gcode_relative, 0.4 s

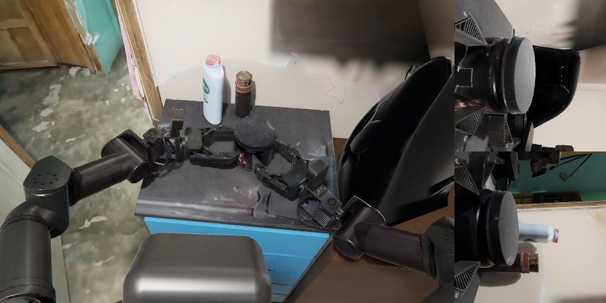R 553 -100 93, 73 69 -2, 69 -73 -2, 84. L 573 -26 81, 19 -97 -15, -98 -20 2, 80. Camera 0 -48 867, 57 5 -82, 10 -100 0

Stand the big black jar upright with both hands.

T1 G91 G1 X0.4 Y-1.0 Z-1.2 A0.2 B-0.5 C0.0 S78.7
T2 G91 G1 X0.9 Y-1.0 Z-1.0 A-0.1 B-1.3 C-0.2 S74.4
